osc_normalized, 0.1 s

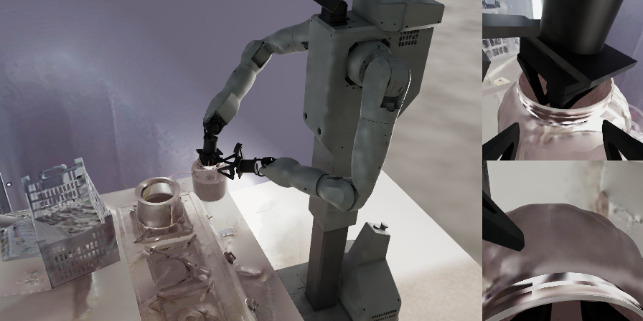R 484 -268 137, 16 15 -98, 98 8 17, 24. L 424 -239 167, 80 -57 -18, -58 -82 1, 70. Base. Head 0 54. Camera 897 1449 1393, -26 -78 -56, -95 31 0

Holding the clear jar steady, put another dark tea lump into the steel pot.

[0.024, 0.004, 0.021, -0.004, -0.039, 0.032, 0.44, 0.002, 0.001, -0.001, 0.000, 0.000, 0.000, -0.53, 0.000, 0.000, 0.000, 0.000, 0.000]
